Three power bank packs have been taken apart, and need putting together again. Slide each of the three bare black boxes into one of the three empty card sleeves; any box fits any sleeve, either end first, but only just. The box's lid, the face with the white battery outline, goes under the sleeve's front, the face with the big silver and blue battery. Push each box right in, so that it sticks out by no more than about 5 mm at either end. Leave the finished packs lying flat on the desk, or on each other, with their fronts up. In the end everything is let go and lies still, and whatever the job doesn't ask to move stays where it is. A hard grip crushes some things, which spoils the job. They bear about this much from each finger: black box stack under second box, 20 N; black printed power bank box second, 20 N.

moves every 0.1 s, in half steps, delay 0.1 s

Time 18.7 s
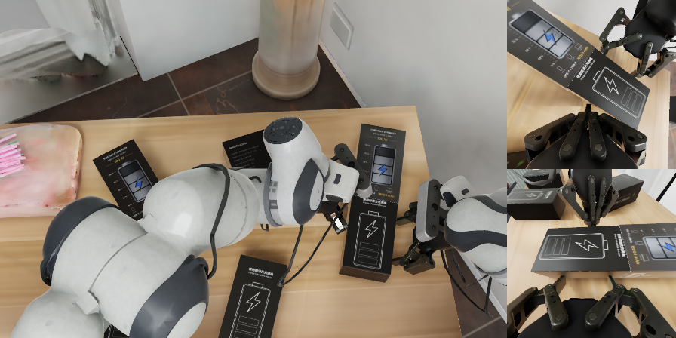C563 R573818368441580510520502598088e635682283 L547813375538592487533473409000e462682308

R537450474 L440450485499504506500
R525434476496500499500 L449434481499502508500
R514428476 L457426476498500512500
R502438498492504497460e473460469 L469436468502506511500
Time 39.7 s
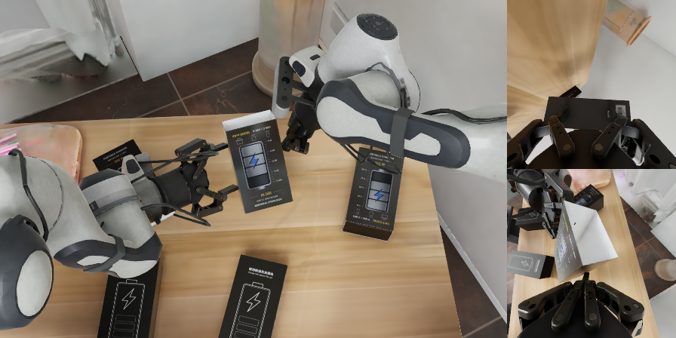C563 R516781405464593492508512599000e606683317 L492782397581526552479430568087e420663302

R445558513501492516500 L526560501446488507500
R444558517501492516500e506572546 L526560504446490509500
R446558519499492516500e504576547 L528560505446492509500
R444558521499492516500 L525560506447492511500
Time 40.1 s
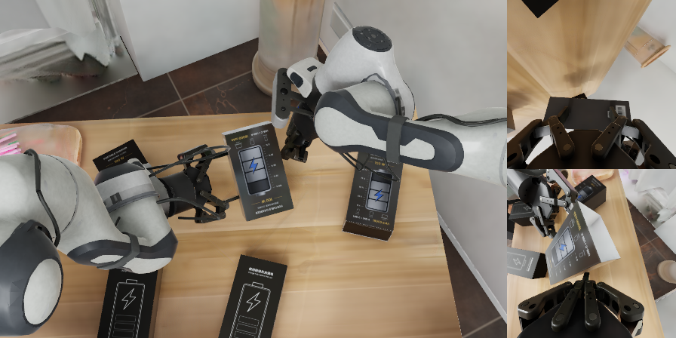C563 R516789404464593490505512599000e606687320 L492790395575545549476450583087e423663302

R444560521501494518500 L527562509447492511500
R446560521501494516500 L527564509447492511500
R446562519501494516500 L527566509447494511500
R446558517501494516500 L525566508449496511500
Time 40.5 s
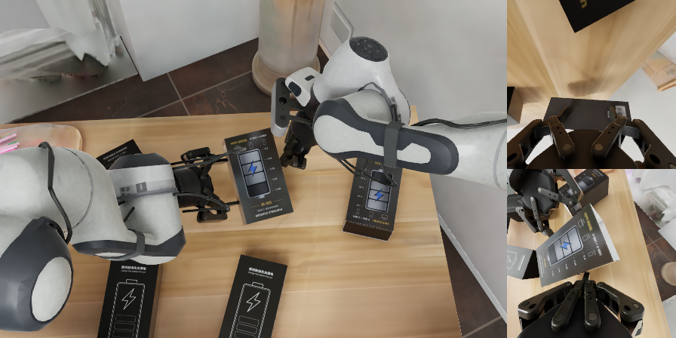C563 R515797404463592489503514599000e606692323 L491797394569562537474473593087e425665305

R446558519501494516500 L523564510451496512500
R446550519503494517500 L525556510458498509500
R446542519504494515500 L527548509464498506500
R446540517504496515500 L526544513480498501500
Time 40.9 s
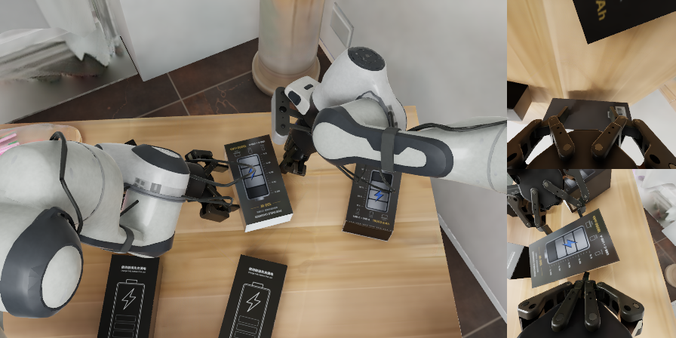C563 R515805404463592488501514599000e606696326 L491805394563575522474494596087e426669309

R449538515502496514500 L528540515490500496500
R449536515502496514500 L528536515499500494500
R447534515502496514500 L527532517
R447526515504498513500 L527524519
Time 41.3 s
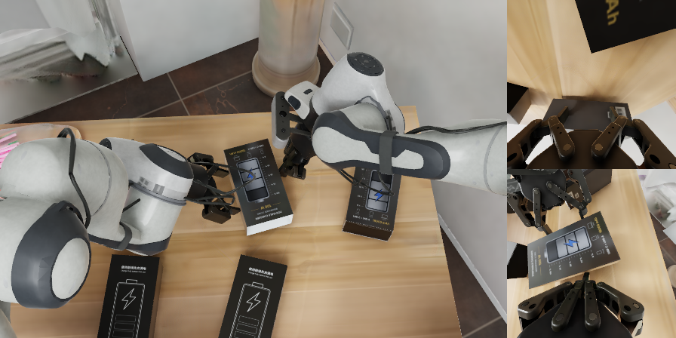C563 R515809405462592487501514599000e606699327 L491810393561577518472500596087e427672312

R447526515504498513500 L527522519503500494500
R447526515504498513500 L527520519505502495500
R447528513502498513500 L527522519505502495500
R447528513502498513500 L527522519505502493500
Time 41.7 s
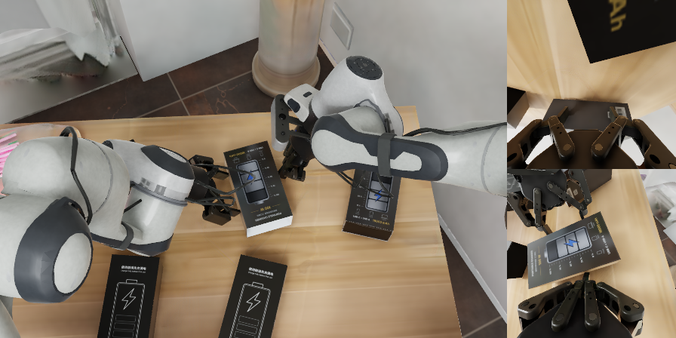C563 R515812405462592487500514599000e606700328 L491812394561577517472501596087e427673314

R447524513502498513500 L527518517503500492500
R447518513502498514500 L527514517503500492500
R447514513502498514500e499546518 L527510517503500494500
R447512513504498515500 L527508517505500495500
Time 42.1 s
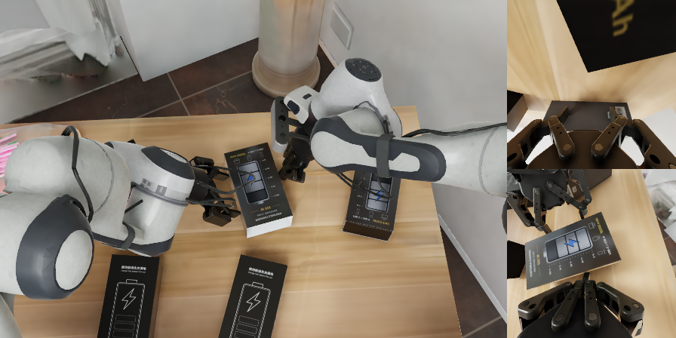C563 R515813405463592487500514599000e606701328 L491814394561577517472501596087e427674315

R447512513504498515500 L527508517505500495500
R447510511502498514500 L527506517505500495500
R447510511502498514500 L527506517505500495500
R447508511502498514500 L527506517505500495500
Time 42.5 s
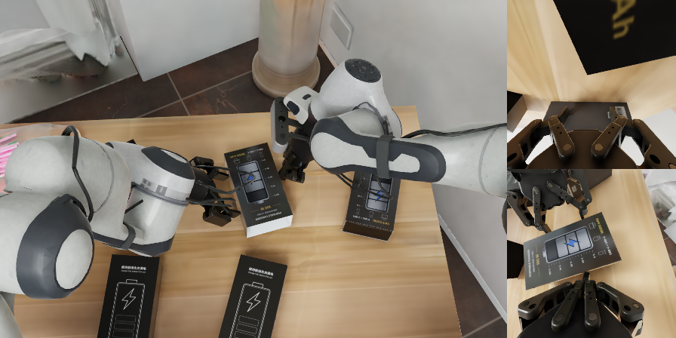C563 R515814405463592488500513599000e606701329 L491814394561577517472501596087e427675315

R447508511502498514500 L527506517505502495500
R471512513503498509500 L514508513505500497500
R493514517503498505500 L500512510504500499500
R510504514501498504500 L482500497
R527492511497498504500 L464488484502502498500
R537474509 L455474480500502500500
R544456504500498502500 L447458477496502501500
R534436502 L453434478
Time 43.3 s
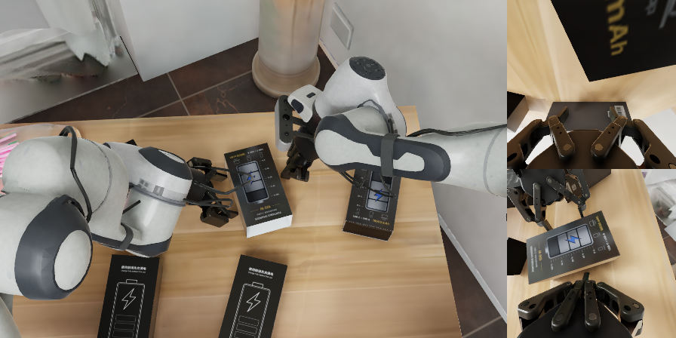C563 R518812406463592487501514599000e607701328 L489813393561577517472501596087e427673314

R525424494 L461418479
R515432486500498500540 L471426479504506501460
R507446481498502498540 L476444477508514499460
R506450475496502497540 L476454475514524500460
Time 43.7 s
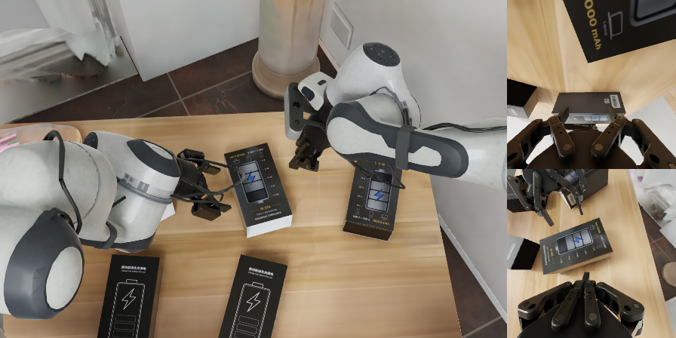C563 R522802407463592488501513599007e611697324 L486803392562577517474500597078e426667307

R507450471494504497540e511466473 L474460475516532499460
R508440465494504499540e516462466 L472454475523540498460
R511430461496506499540 L470444474525546498460
R514428456496506499535 L469438470529548497465
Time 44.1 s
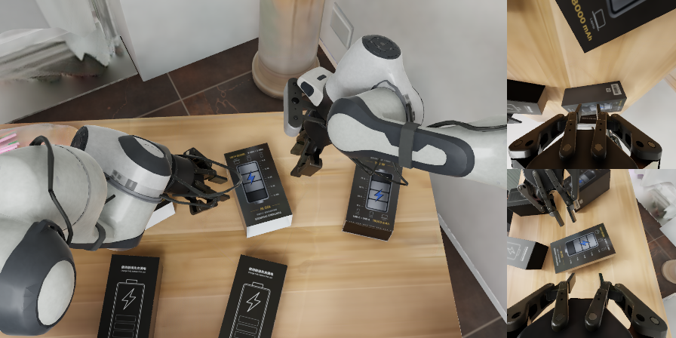C563 R522795403464593488502514599059e611692321 L486796390565575513488492599027e425663302

R515428450496506497522 L469434468529548497481
R514430444496506497510 L468436464531550497494
R513434439496506497500 L466438460531550499500
R511440435497506495500 L467442458531550499500
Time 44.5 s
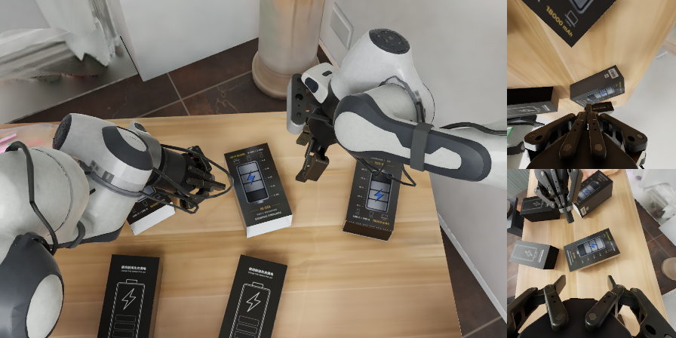C563 R523784397465593488505515599087e614685314 L485787386569572507512479597000e424660296

R512446433497506495500 L467444456531548499500
R510452429497508495500e515452436 L468446452531548499500
R511456427496508497500e516456434 L466450449531548497500
R507462426498508500500 L467454445531550497500
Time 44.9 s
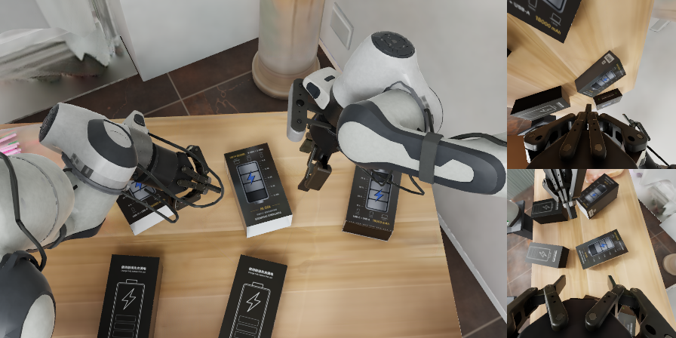C563 R523776388467594488508516598087e615678306 L483778380572570500534465588000e423656289

R507466426498508500500 L465456443531550497500
R503472427500508500500 L466462441533550498500
R501476427500508500500 L468466440533548498500
R495482424499508504500 L469474436533548498500
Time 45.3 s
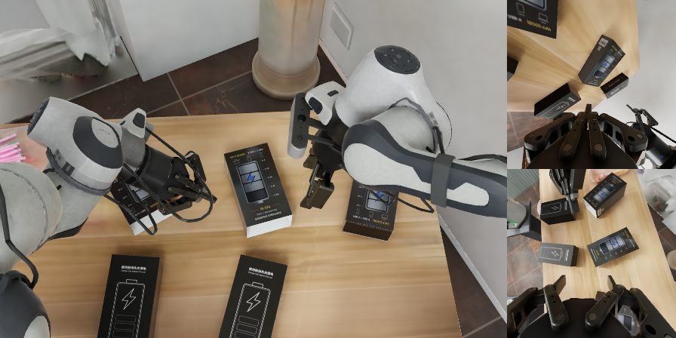C563 R524771376469594488511516598087e618673297 L482772372572568492552453571000e424654282

R491486423499508506500 L469480432533548498500
R489490423501508508500 L470488430533548498500
R489492425503506509500 L470494430533548498500
R487498425503508509500 L472504430533550498500
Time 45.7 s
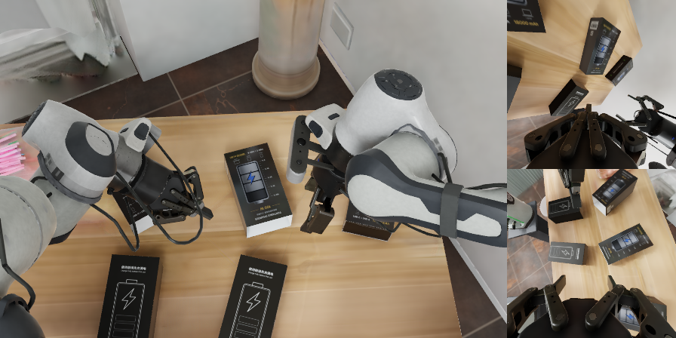C563 R524770364470595487513517598087e621670288 L481769362571568485566443549000e425652276

R487502425501508508500 L475512433533550498500
R486508427501508508500 L479522435533550498500
R484512430501508508500 L482528438533550500500
R483518434501508508500 L487540445533550500500
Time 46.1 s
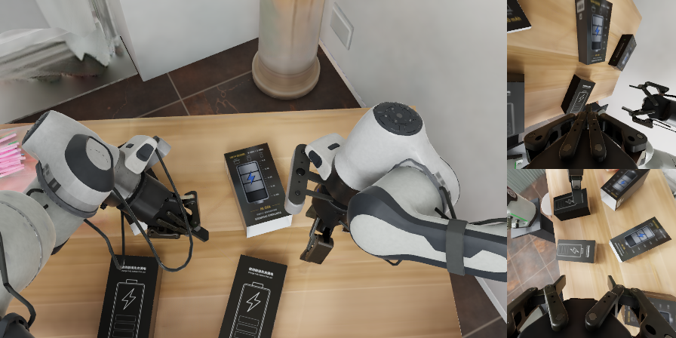C563 R524772351471595487516518597087e622668280 L479771352568570477573436523000e426651272

R481520436503508509500 L490550454533550498500
R487534447503506505500 L491558460533550498500
R491546456506506499500 L492564466533550496500
R488552461506506501500 L493568472533550496500
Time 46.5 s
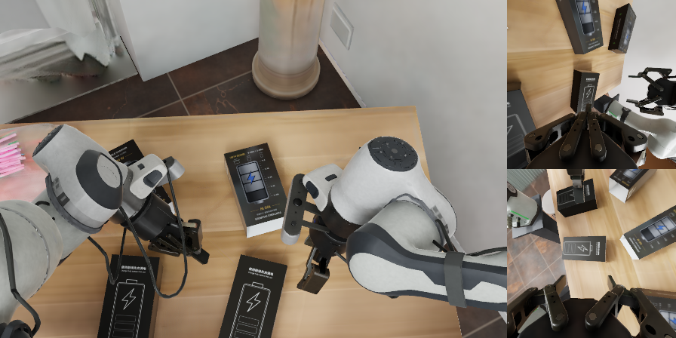C563 R523779340472595486519519596087e623668276 L479777344563572471574433496000e426651271

R486556463504506501500 L494570477531552495500
R485558469504506501500 L495572481531550497500
R487556480504506501500 L496568487527546497500
R486546489 L497558493523538498500
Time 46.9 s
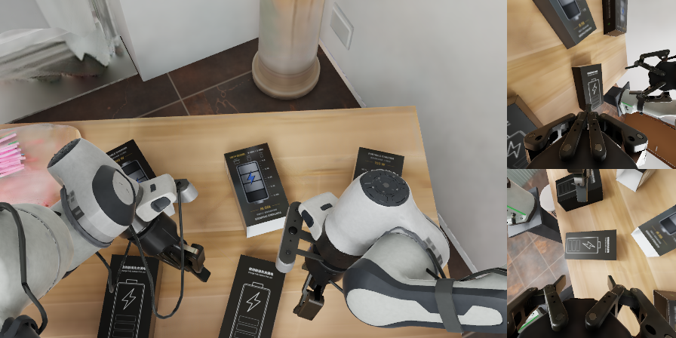C563 R522787331473595487521519596087e621666276 L479785338558575467569434470000e427651274

R483538495502504502500 L498550498521532498500
R482530501 L498542502519528497500
R481524503 L498536502517524497500
R483518505 L495532503515522496500
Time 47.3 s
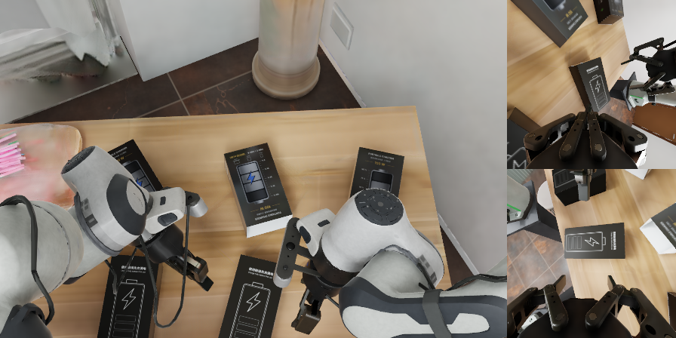C563 R521794327474596486523520595087e617664278 L480791336554577465562436455000e427652277

R484514507503502505500 L495528505513518498500
R484512507503502505500 L495526505513518498500
R484512509503502505500 L497526506513518498500
R484512509503502507500 L497526504513518498500
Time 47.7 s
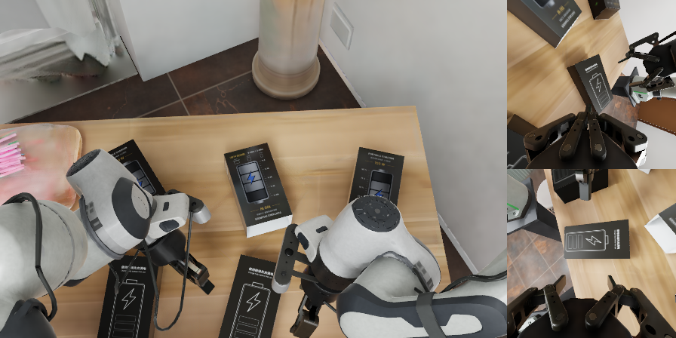C563 R521797325474595485523521595087e615663280 L480793336552578465558437448000e427653279

R484510509503502505500e498506524 L497524506513514498500
R485506514503502505500 L495522505509512497500
R485500516503500505500 L495518507508508499500
R483496517505500507500 L494514509506506499500
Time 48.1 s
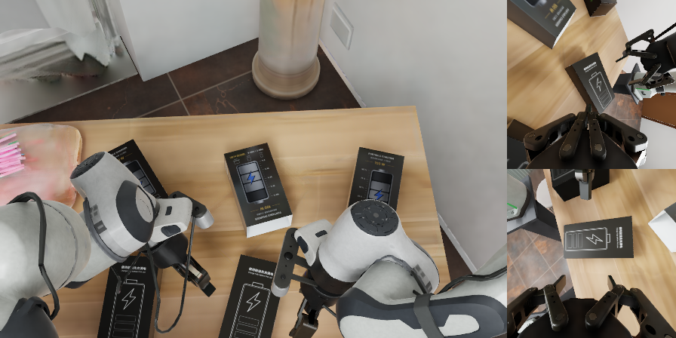C563 R521799324474595485524522595087e614663282 L480795335551578465555438443000e427653280

R484494520505500507500 L494514509506506499500
R484494520505502507500 L496512510506506499500
R487494516 L497512508
R490494512 L495508505
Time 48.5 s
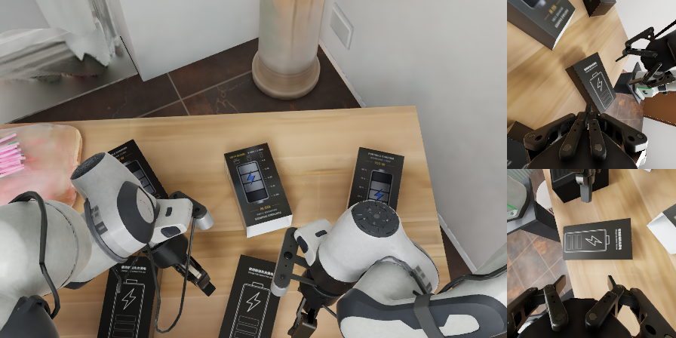C563 R520799325473595486524521595087e614663282 L480796336551579466554440441000e427653280

R492494509 L495504503
R495494505 L495500505
R496496501 L497498506
R498496498 L499496504
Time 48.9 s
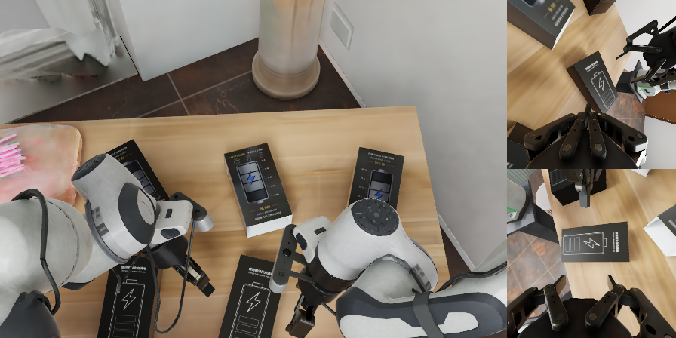C563 R519799327472595487524520595087e614664283 L480797336550579466553440440000e427653281

R498498498 L502496502
R498498498 L504496503
R498498498 L504496503
R498498498
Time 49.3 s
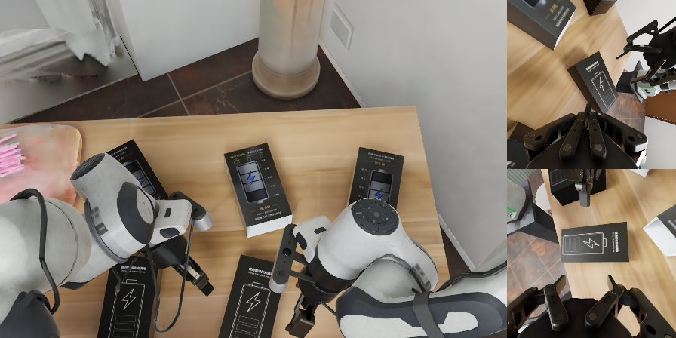C563 R519799327472595487524520595087e614664283 L480797336551579466553440440000e427653281

R498498498
R498498498
R498498498
hold
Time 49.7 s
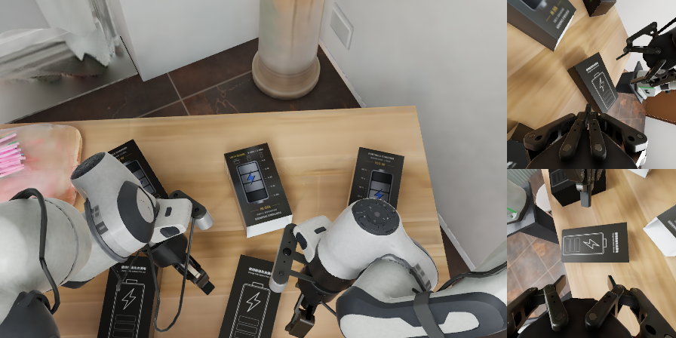C563 R519798327471595487524520595087e614664283 L480797336551579466553440440000e427653281

hold
hold
R503500496
R503500496
R503500496
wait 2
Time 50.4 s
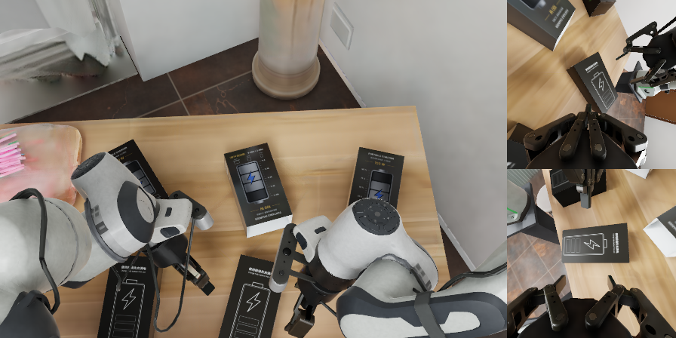C563 R519798327471595487524520595087e614664283 L480797336551579466553440440000e427653281

hold
hold
R502516498502496498500 L504516499498496500500
R504532499503494496500 L509532495498494498500
R504552503503496496500 L512552500
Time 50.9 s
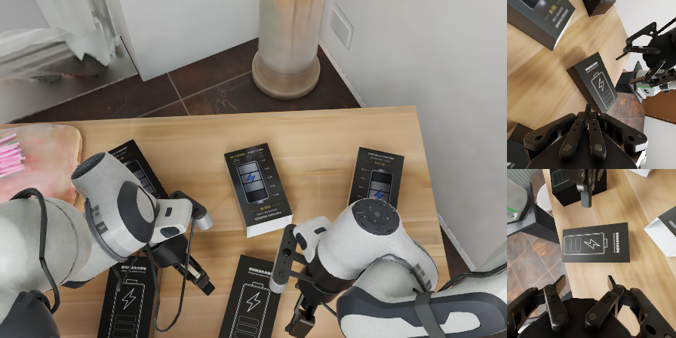C563 R519799326472595487524520595087e614664284 L480797336551579465553440440000e427654282

R500568510503496494500 L515570505
R501574516507496493500 L519576507
R505574527512496490500 L525576506503498494500
R505560539514498488500 L532562505505498495500
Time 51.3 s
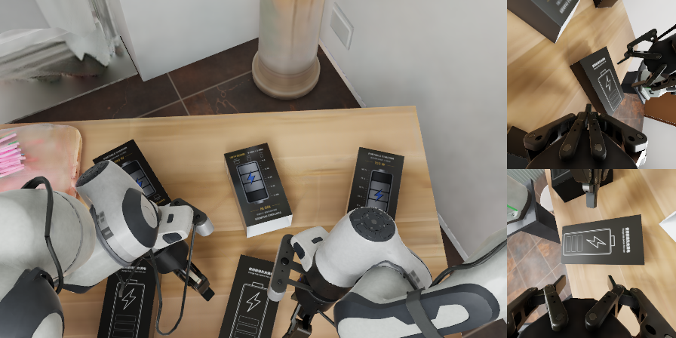C563 R517807323469594482523525594087e611666292 L480805335550579465554439442000e426656289

R502544547516500489500e404480538 L536550504505498495500
R493524550514500490500 L538530503505496497500
R486508546511502494500 L536516500504494499500
R480498547510504500500 L537506498504494499500
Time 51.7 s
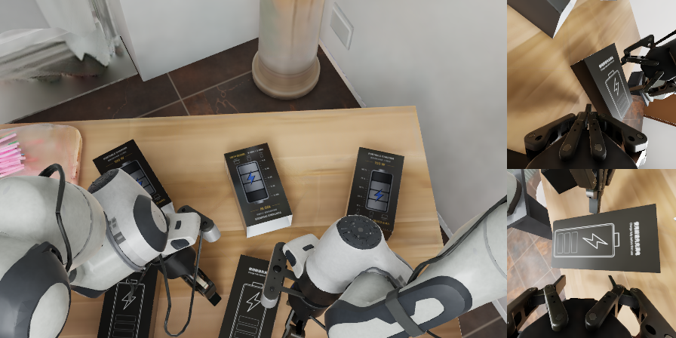C563 R515814323472594482522525594087e602666300 L483812335551578464554438443000e426660297

R476492545510504502500 L535502498502494498500
R472486542511504506500 L534498494500496498500
R468482541510504510500 L534498494501496496500
R469478537508504512500 L530488489
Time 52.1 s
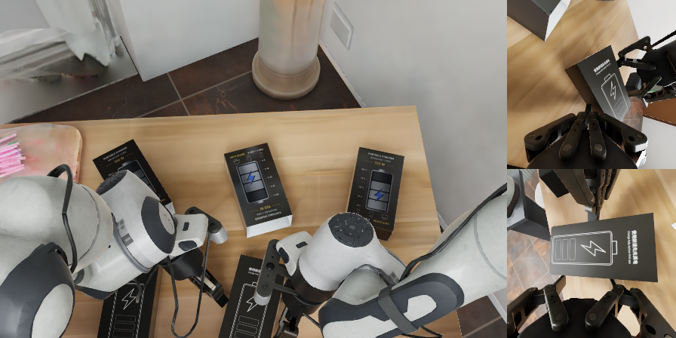C563 R512813324472594483522524595087e600666302 L486812334551578463553438442000e427660297

R466474533508504512500 L529480485499496496500
R463460526505502515500 L524468480498498498500
R460448519503502517500e549514486 L516456476498500500500
R460426519503502517500 L516434476
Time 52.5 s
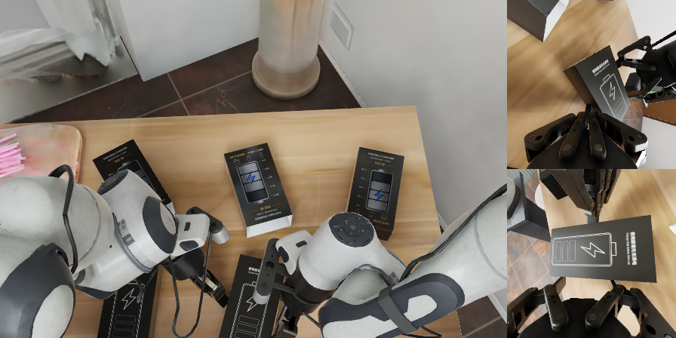C563 R512813325471594483523523595087e601666301 L487811334551577463553438442000e427660296

R460408517503504517500 L512418476
R460420519505504517500 L510430477
R458440517505504517500 L510448475
R459462513504504515500 L511470473
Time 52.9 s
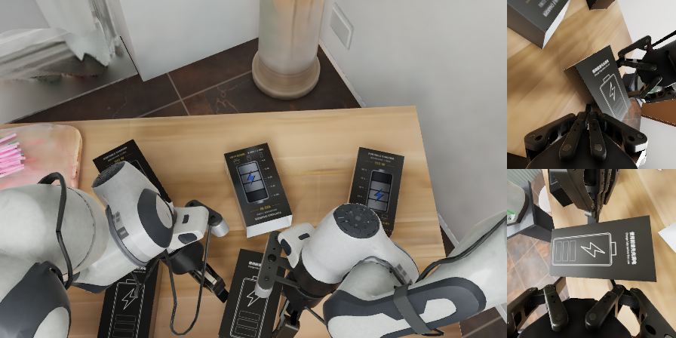C563 R512805325470594484523524594087e609666295 L487803335552577463553437443000e428657290

R462474510502502513500 L511484470
R465478512502502511500 L515490470
R465478512505502509500 L515490472
R467478515505502509500 L517488473
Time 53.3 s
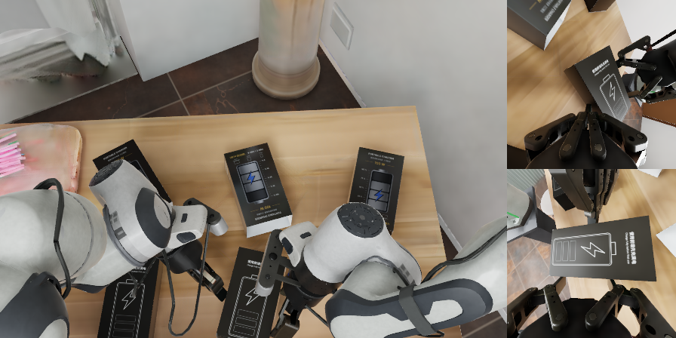C563 R512803325468593484523524594087e611667294 L486802335552578464553438442000e428656288

R467478515505502509500 L517488473
R475462516506496513500 L526472476501502494500
R483448517509490518500 L534454478506504491500
R504436533510482522500 L559444490512506490500
R524432547511476528500 L579436504519508487500
R521442544508480526500 L578444506516506489500
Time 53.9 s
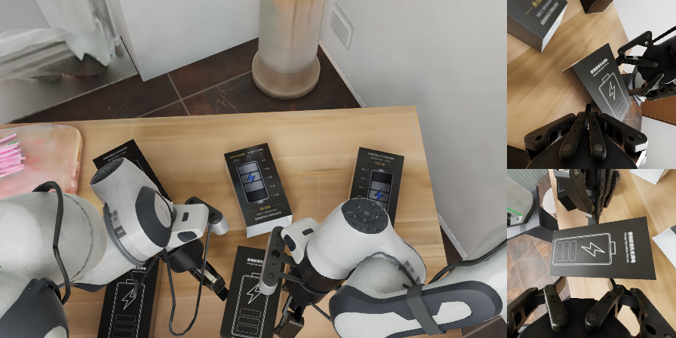C563 R514800327468593484517522596087e616668291 L488799335552578464552438441000e428655286

R516472545505480529500 L583478514517506487500
R510502548503478529500 L584512521515508486500
R506524548503476527500 L585536523515506484500
R496538544502478525500 L579552524513506484500
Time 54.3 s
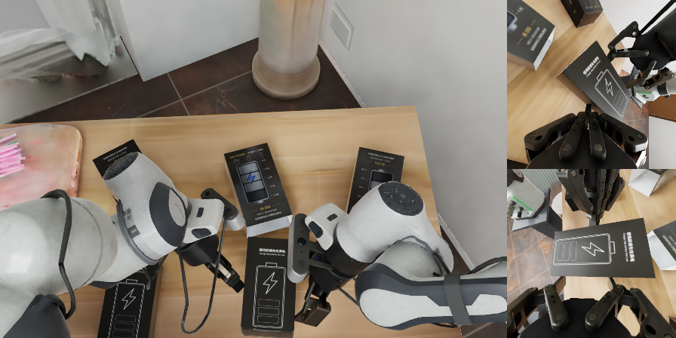C563 R521798332460590482505522597087e628676286 L495796338552579468548442434000e430655284

R483538538502480523500 L567558522511506484500
R470528531503484519500 L556548518509504485500
R460518532504490515500 L545534522506502487500
R454508533504494511500e497536550 L538522527506502489500
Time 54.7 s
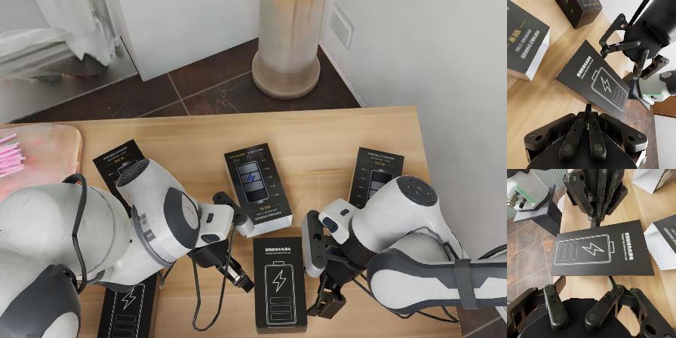C563 R525806336456587479497522597087e632683291 L499804340553579469543443430000e430659293

R451502534505496509500 L533512530506500491500
R450498532505498509500 L531506530504500490500
R448496528503500509500 L530506526503502492500
R449496526503500509500 L530506524503502492500
